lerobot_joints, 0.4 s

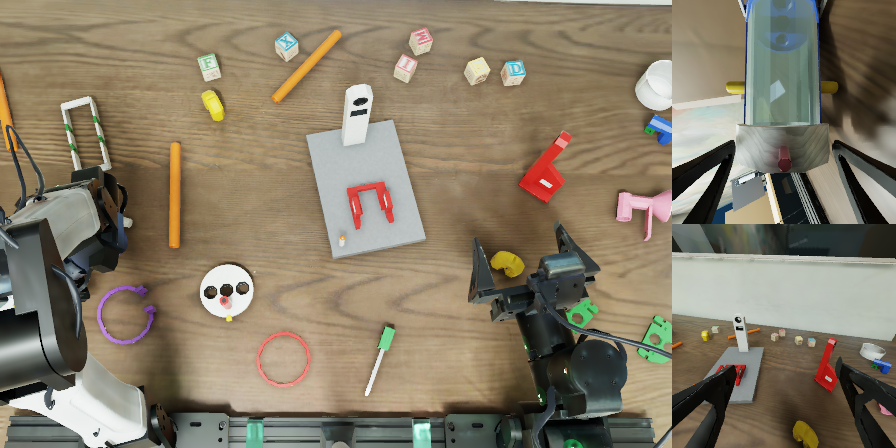R joints 2 1 2 -4 -7 -4, 242 -219 194, 99 16 -6, 17 -98 8, 101. L joints 15 105 48 -51 -63 -19, 185 457 79, -36 83 -42, 17 -39 -91, 101. Camera 40 33 856, 32 -3 -95, 0 -100 4
{"right_j1.pos": 1.9, "right_j2.pos": 1.2, "right_j3.pos": 1.6, "right_j4.pos": -3.6, "right_j5.pos": -7.4, "right_j6.pos": -4.4, "right_grip.pos": 100, "left_j1.pos": 14.6, "left_j2.pos": 104.9, "left_j3.pos": 48.5, "left_j4.pos": -50.8, "left_j5.pos": -63.5, "left_j6.pos": -19.3, "left_grip.pos": 100}

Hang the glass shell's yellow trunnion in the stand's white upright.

{"right_j1.pos": 1.9, "right_j2.pos": 1.2, "right_j3.pos": 1.6, "right_j4.pos": -3.6, "right_j5.pos": -7.4, "right_j6.pos": -4.4, "right_grip.pos": 100, "left_j1.pos": 15.2, "left_j2.pos": 104.3, "left_j3.pos": 47.7, "left_j4.pos": -48.8, "left_j5.pos": -64.0, "left_j6.pos": -17.6, "left_grip.pos": 100}
